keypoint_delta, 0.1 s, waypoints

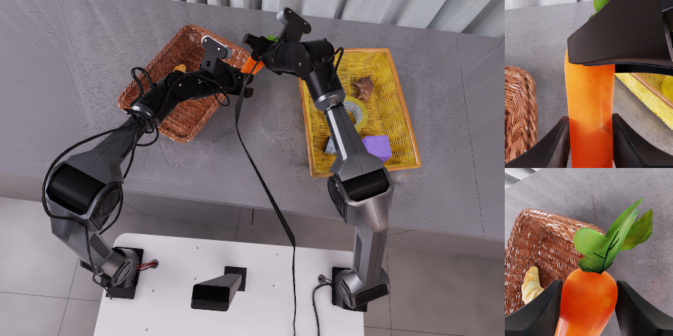R 29 612 499, -40 71 58, 80 58 -15, 39. L -11 630 456, 65 54 54, 73 -25 -63, 28. Camera 771, 1 95 32, 100 -1 0

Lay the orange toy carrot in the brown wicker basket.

R500501501483489501517513495 L501500500480506517521492482
